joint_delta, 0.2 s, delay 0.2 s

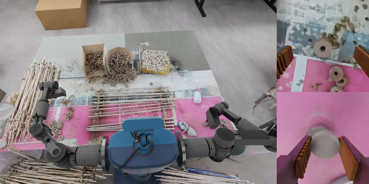R joints -20 -5 -119 -98 -72 -61, 256 -534 41, -1 0 -100, -100 6 1, 29. L joints 2 40 -47 -88 69 -9, 547 642 104, 32 6 -95, 21 -98 1, 68. Camera -179 25 1212, 55 -3 -84, -6 -100 -1

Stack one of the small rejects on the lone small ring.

R507528500494492518489 L500500500500500500499
